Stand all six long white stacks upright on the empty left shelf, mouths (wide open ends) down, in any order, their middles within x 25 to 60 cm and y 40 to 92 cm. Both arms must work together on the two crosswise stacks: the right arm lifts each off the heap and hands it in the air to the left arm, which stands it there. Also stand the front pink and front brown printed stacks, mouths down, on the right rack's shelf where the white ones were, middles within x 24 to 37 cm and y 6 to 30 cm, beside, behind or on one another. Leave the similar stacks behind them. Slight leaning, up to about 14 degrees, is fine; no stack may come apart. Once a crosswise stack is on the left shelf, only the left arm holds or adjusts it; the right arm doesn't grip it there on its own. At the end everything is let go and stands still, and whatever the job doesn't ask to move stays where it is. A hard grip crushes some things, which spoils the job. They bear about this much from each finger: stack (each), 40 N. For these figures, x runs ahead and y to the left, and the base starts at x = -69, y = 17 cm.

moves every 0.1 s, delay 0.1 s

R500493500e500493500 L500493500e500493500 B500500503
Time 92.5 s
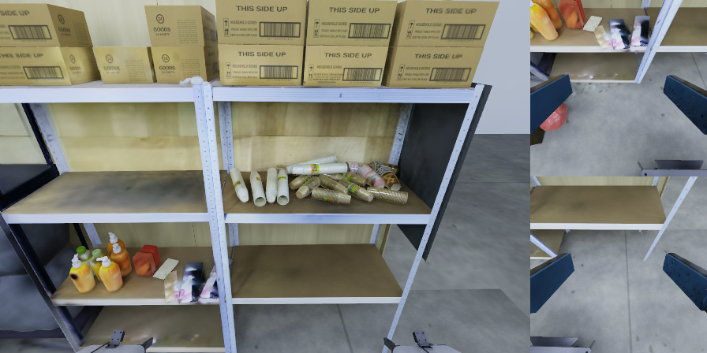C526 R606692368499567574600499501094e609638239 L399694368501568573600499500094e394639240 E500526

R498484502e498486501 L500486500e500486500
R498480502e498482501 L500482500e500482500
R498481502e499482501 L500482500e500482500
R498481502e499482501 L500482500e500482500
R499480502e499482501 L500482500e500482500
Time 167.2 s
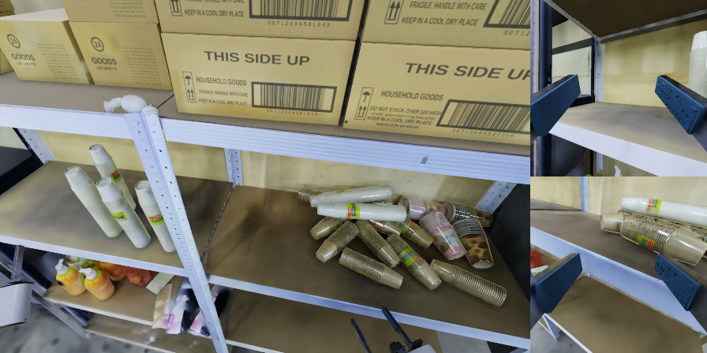C539 R561667320472514595594483530077e619629191 L325643348475460588596499526077e383642232 E500539

R458475546508490491500
R460476548506490490500
R464477550504490489500
R467477552503490488500
R473478553501491486500
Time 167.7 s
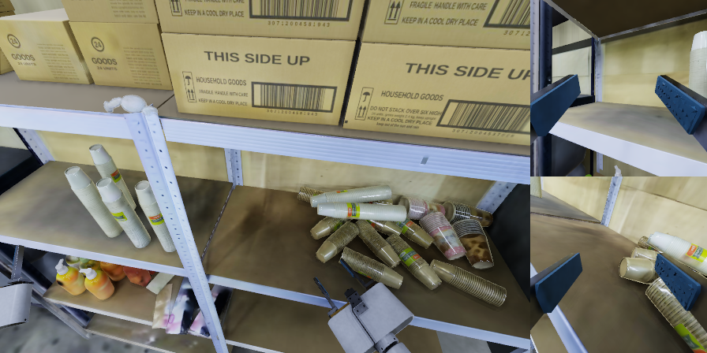C539 R538654348455512588580461546076e617639222 L325643348475460588596499526077e383642232 E500539

R478479553499492484500
R488482550497493483500
R497483546495495482500e493492565
R508486540493496480500e492488560
R514488534492497479500
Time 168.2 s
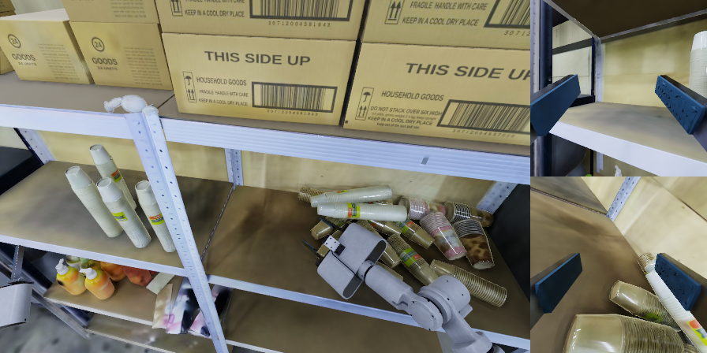C539 R534648371452532582559443557076e616639254 L325643348475460588596499526077e383642232 E500539

R524491529491498478500
R532492526490499477500
R540494522489500476500
R545497519489500476500
R550499514488500476500e510457544
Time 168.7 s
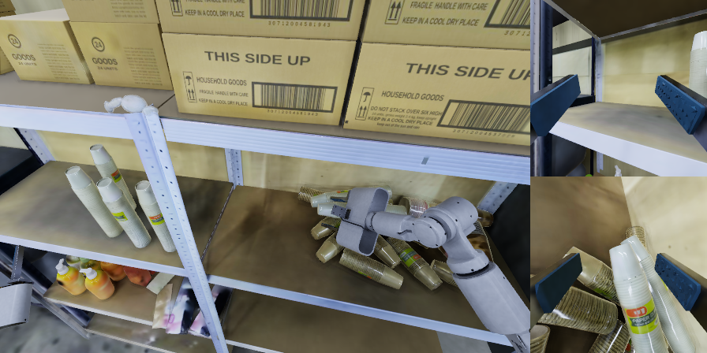C539 R553645385474567569529437572076e617623285 L325643348475460588596499526077e383642232 E500539

R553499511487500476500e509457539
R549499508488499480500
R543499504490499484500
R532500502493500489500
R523500501495500493500
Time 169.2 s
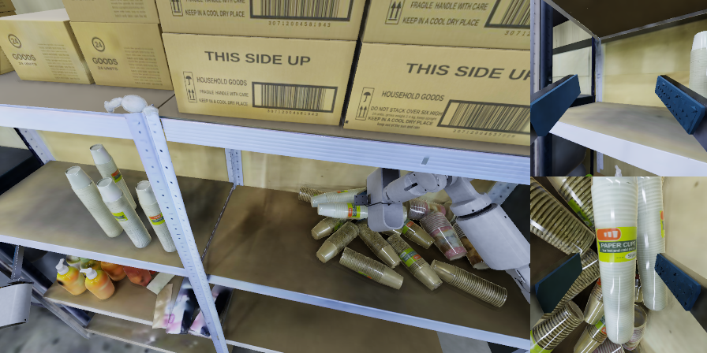C539 R576645388498584553508447584076e620607300 L325643348475460588596499526077e383642232 E500539

R512500500497500496500
R503499501
hold
hold
hold
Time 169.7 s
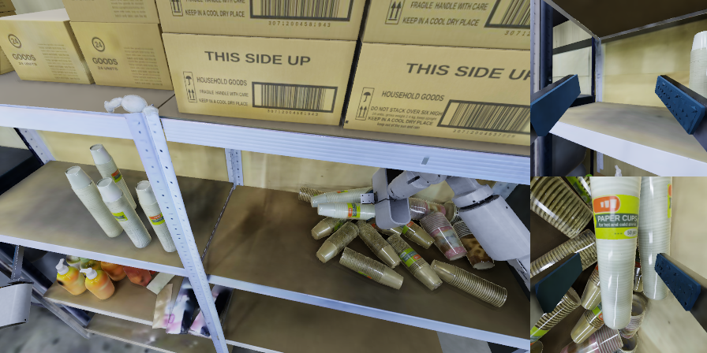C539 R580646388502586551506449586076e621604302 L325643348475460588596499526077e383642232 E500539

R507502500497500500495
R514503501494500500495
R517508504493500500489
R517512506492501499489
R511513506495501499494
R505512507
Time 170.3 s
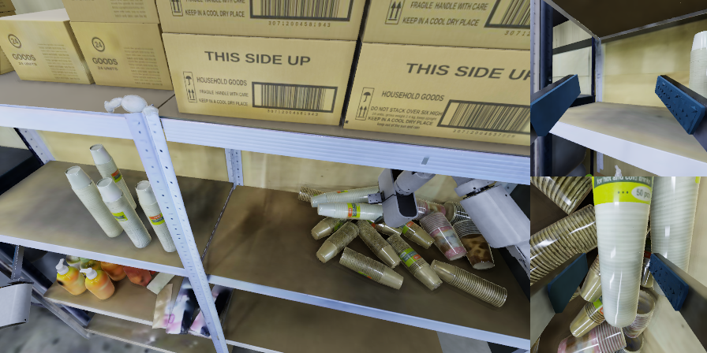C539 R588650390503591541506459591063e621601304 L325643348475460588596499526077e383642232 E500539

R502511505
R501510504
R500507503
R500506502
R500503502
